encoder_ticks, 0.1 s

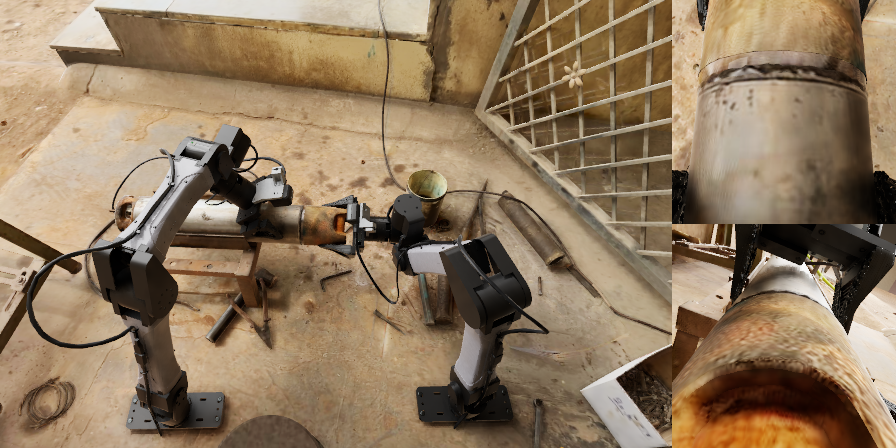R joints 21 106 49 58 -65 -19, 343 -18 201, 9 100 0, 94 -8 34, 89. L joints -19 113 114 -80 37 72, 353 82 220, -6 -62 -78, -100 9 0, 89. Camera -151 -36 938, 56 -1 -83, -2 -100 -1
2285,3258,2605,2713,1313,1835,89,1832,3338,3347,1142,2472,2866,89

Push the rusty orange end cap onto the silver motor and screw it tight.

2278,3282,2585,2746,1306,1861,48,1832,3338,3347,1142,2472,2866,47
